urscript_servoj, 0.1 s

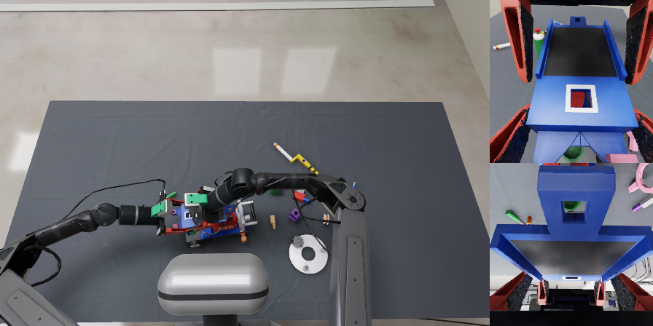R joints 35 164 -76 1 -51 -9, 392 91 205, -9 64 -76, -99 -11 3, 94. L joints -21 123 -63 -36 27 60, 386 135 189, 8 -90 -42, -99 -10 4, 80. Camera 65 -30 1208, 45 -3 -89, -3 -100 2
servoj([0.6103, 2.8710, -1.3303, 0.0193, -0.8981, -0.1645]) # right
rq_move(10) # right
servoj([-0.3599, 2.1503, -1.0956, -0.6241, 0.4672, 1.0488]) # left
rq_move(46) # left

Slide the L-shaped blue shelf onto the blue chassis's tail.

servoj([0.6106, 2.8685, -1.3284, 0.0173, -0.9029, -0.1620]) # right
rq_move(2) # right
servoj([-0.3635, 2.1501, -1.0969, -0.6269, 0.4667, 1.0548]) # left
rq_move(152) # left
